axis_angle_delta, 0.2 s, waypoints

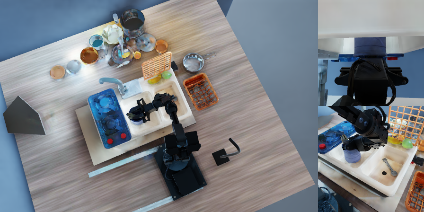R 229 79 85, 10 87 -49, -99 11 0, 25. Camera -27 76 1131, 23 -9 -97, -41 -91 -1

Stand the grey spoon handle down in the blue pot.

position: 0.0 -1.4 1.5; rotation: -0.68 0.45 -0.58 1.9; gripper: 2.4
